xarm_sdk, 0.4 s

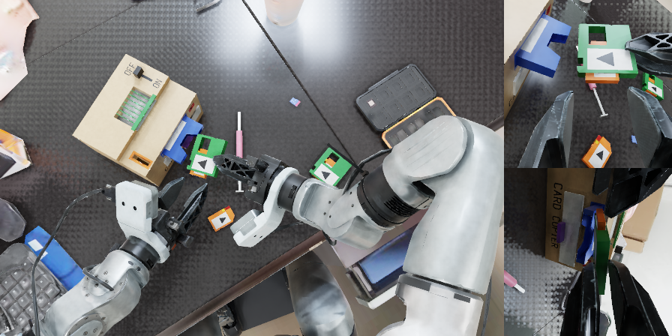R 286 -48 113, 70 62 -35, 15 35 92, 8. L 268 6 99, 57 -73 -38, -61 -69 40, 37. Camera 142 -47 720, 19 -6 -98, -35 -94 -1
right.set_servo_cartesian([285.6, -48.2, 112.6, 111.0, 8.8, 135.1])
right.set_gripper_position(83)
left.set_servo_cartesian([268.4, 5.7, 98.5, 133.8, -56.2, -0.5])
left.set_gripper_position(388)

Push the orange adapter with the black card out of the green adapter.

right.set_servo_cartesian([285.9, -55.5, 103.9, 113.3, 9.9, 134.5])
right.set_gripper_position(0)
left.set_servo_cartesian([267.5, 4.8, 99.2, 133.0, -56.2, 0.0])
left.set_gripper_position(398)
